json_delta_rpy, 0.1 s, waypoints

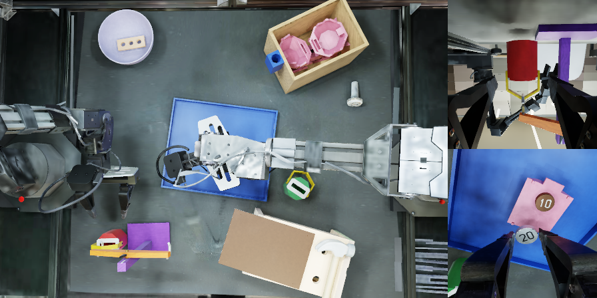R 42 9 66, 1 -7 -100, 95 30 -1, 26. L -99 278 76, -95 -1 -30, 1 -100 0, 60. Camera 0 -8 853, 7 3 -100, 1 -100 -3

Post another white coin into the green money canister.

{"right": {"position": {"x": -4.9, "y": -20.4, "z": 15.9}, "rotation": {"roll": 8.7, "pitch": 5.9, "yaw": 3.4}, "grip": 0.37}, "left": {"position": {"x": -0.4, "y": 0.6, "z": 0.0}, "rotation": {"roll": 0.0, "pitch": 0.0, "yaw": -0.1}, "grip": 1.00}}
